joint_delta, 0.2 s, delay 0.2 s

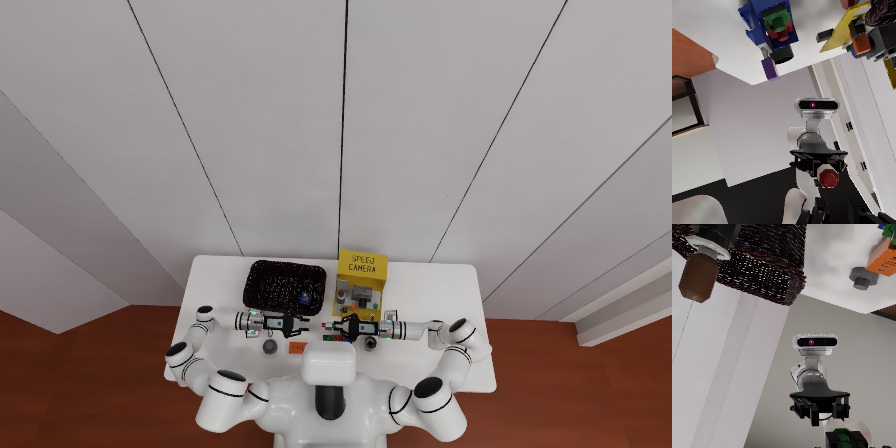R joints 46 90 -14 52 43 82 -3, 252 -10 229, 3 100 0, -94 3 -34, 12. L joints -21 -87 -49 -42 20 -94 -29, 249 91 239, -2 -100 0, 94 -2 34, 23. Camera -96 -8 1435, 52 1 -85, 4 -100 1

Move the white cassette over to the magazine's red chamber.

R502501499499499499500488 L497489503484502527498501
